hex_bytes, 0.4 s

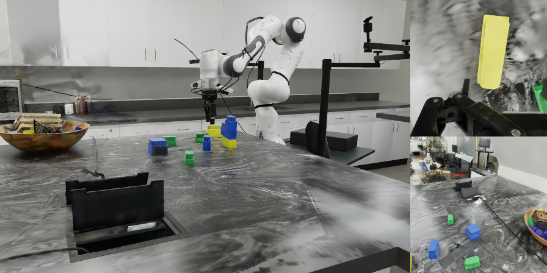R 27 256 1716, 4 100 1, 21 0 -98, 88. Camera 325, 0 18 98, 100 -1 0

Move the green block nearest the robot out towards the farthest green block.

6A598D80C81078D680014
